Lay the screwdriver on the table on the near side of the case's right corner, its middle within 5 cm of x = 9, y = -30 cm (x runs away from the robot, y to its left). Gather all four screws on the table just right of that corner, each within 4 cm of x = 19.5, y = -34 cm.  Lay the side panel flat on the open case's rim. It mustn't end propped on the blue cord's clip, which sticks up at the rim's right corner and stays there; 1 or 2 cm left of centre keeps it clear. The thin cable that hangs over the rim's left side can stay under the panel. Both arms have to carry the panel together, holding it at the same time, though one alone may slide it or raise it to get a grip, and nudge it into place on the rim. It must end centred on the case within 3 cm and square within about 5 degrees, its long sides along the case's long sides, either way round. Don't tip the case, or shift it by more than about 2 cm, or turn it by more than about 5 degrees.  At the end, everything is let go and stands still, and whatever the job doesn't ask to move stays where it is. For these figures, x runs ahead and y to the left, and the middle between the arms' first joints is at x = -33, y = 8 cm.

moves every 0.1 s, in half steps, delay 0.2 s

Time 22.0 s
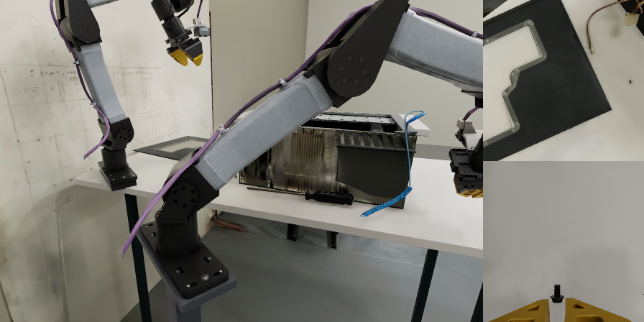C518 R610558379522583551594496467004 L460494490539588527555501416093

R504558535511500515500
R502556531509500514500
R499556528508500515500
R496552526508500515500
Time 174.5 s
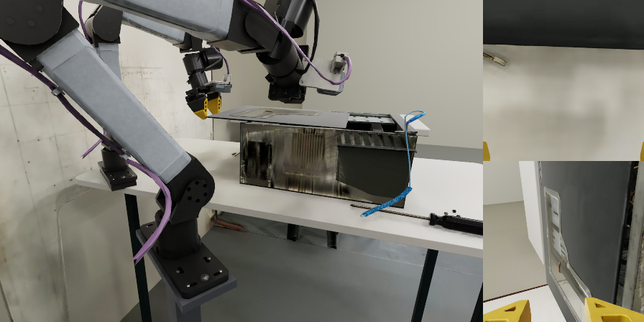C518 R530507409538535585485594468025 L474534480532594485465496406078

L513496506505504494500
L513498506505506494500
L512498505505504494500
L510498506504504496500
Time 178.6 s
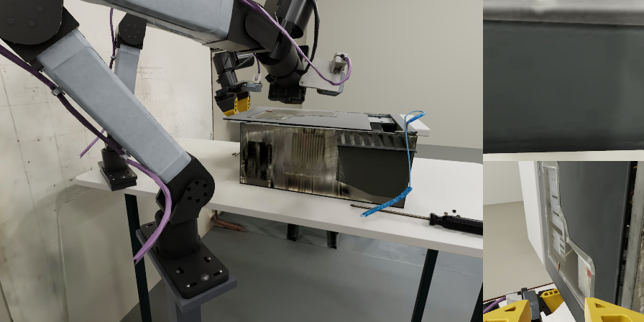C518 R530507409538535585485594468025 L498534475531593482462495407088

L515500510507500495500
L515500510507500495500
L516500509507500495500
L516500509507500495500
L515500510507500495500
L515500510507500495500
L516500509507500495500
L516500509507500495500
L515500510507500495500
L515500510507500495500
L516500509507500495500
L516500509507500495500
L526500504507504495500
L534500498507508495500
L546498490507508495500
L550498483507506495500
L550498480505504497500
L548498481505502497500
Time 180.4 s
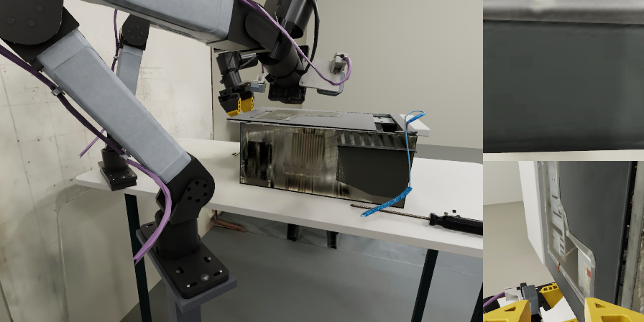C518 R530507409538535585485594468025 L502534473531593482460496409088

L545500489
L539500492
L534500495
L534502495
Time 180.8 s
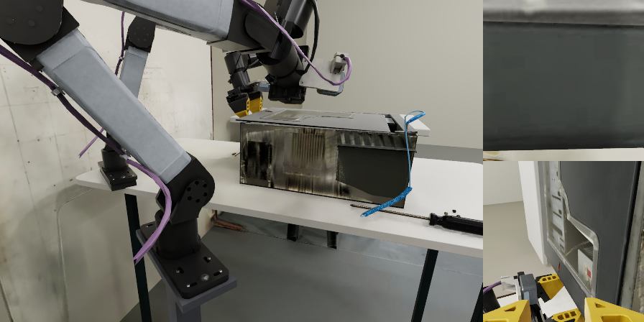C518 R530507409538535585485594468025 L508533470532593482458497409088

L524502497
L517502502
L514502502
L514502502
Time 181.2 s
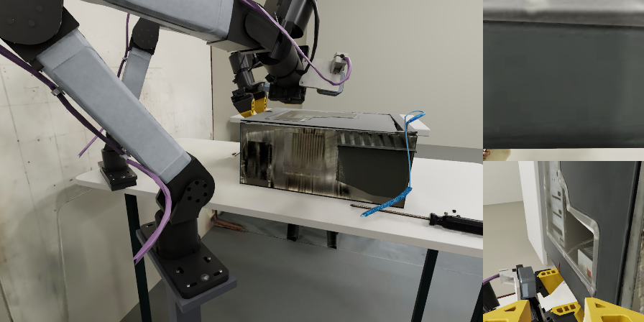C518 R530507409538535585485594468025 L511533469531593483459497409088

L488496513
L463490524
L437470532
L419446538
L412406537504504493500
L405390526502506494500
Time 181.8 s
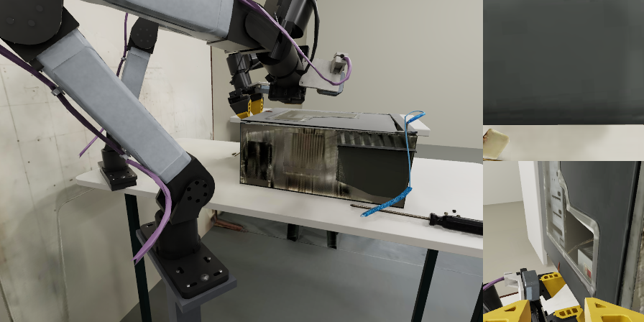C518 R530507409538535585485594468025 L507533472531594483460497408088

L430416507500508497500
L456446496499508499500
L472476486499508501500
L479486487499506501500
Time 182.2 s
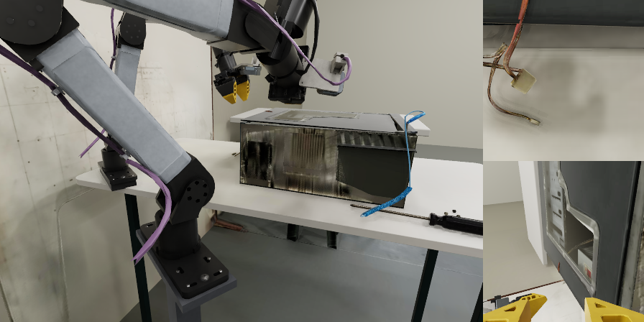C518 R530507409538535585485594468025 L497520479534593486461500408088

L485486490500506500500
L488484492
L490484494
L490484494
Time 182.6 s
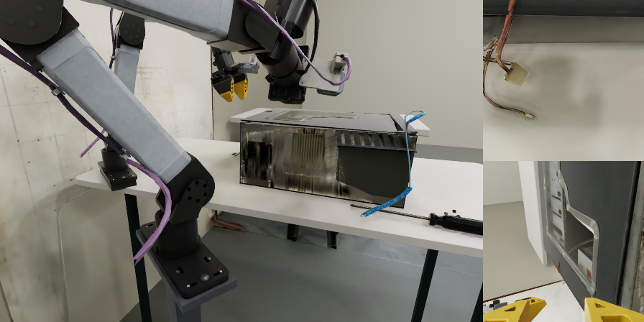C518 R530507409538535585485594468025 L495520478532593484461498408088

L491484495
L491484495
L491484495
L493484493
L493484493
L493486493
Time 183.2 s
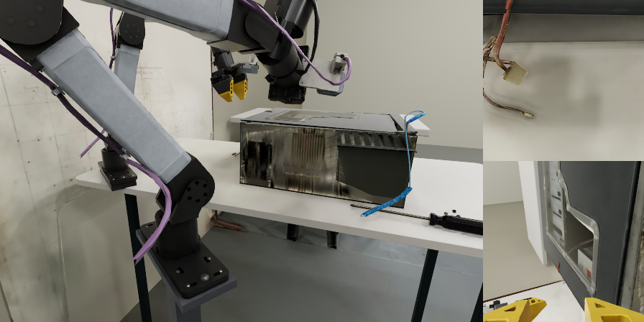C518 R530507409538535585485594468025 L495520478532593484460498408088

L494486495
L493486496
L493486496
L494486495
L494486495
L494486495
L493486496
L494486495
L494486495
L494486495
L493486496
L493486496
L494486495
L496486496
L498490496
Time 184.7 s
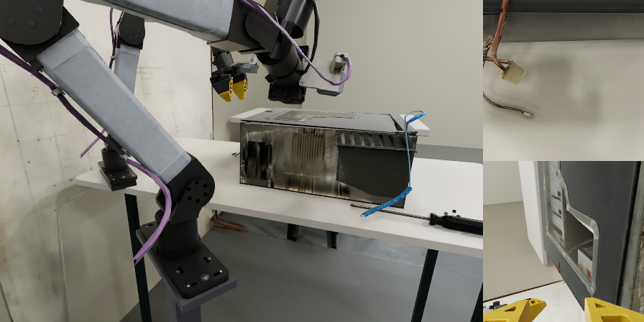C518 R530507409538535585485594468025 L495520477532593484459498409088

L499494499
L499496499
L499496499
L499496499
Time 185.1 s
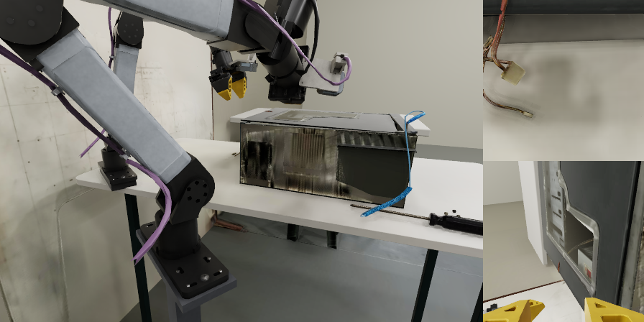C518 R530507409538535585485594468025 L494519477532593484459499409088

L499496499
L499496499
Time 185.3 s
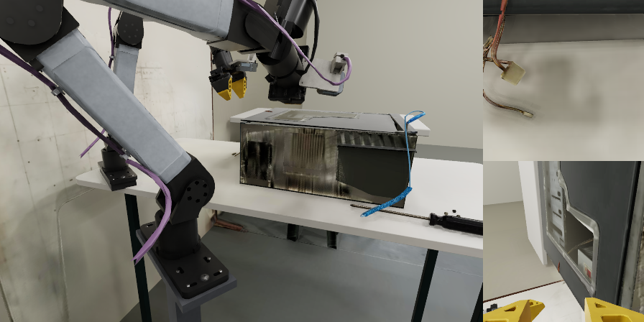C518 R530507409538535585485594468025 L494519477532593484459499409088

done
